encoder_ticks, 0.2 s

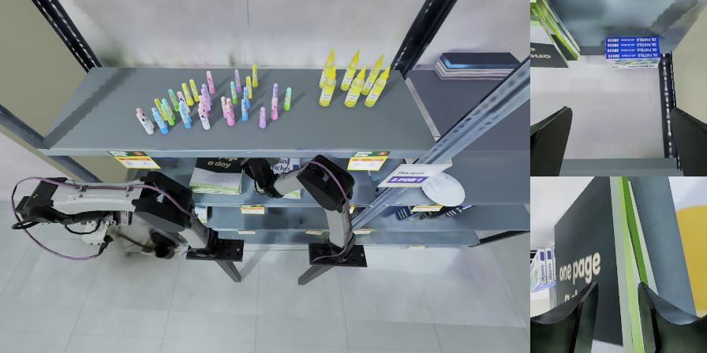R joints 51 114 54 36 28 73, 360 141 79, 87 34 -36, -12 -57 -81, 36. L joints 92 91 88 -86 29 -90, 106 510 238, 49 3 -87, -3 100 2, 87. Camera -194 42 859, 53 1 -85, 4 -100 1
2631,3349,2659,2460,2365,2874,36,3091,3084,3054,1065,2380,1023,87

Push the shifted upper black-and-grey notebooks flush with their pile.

2630,3356,2666,2452,2372,2871,36,3091,3084,3054,1065,2380,1023,87
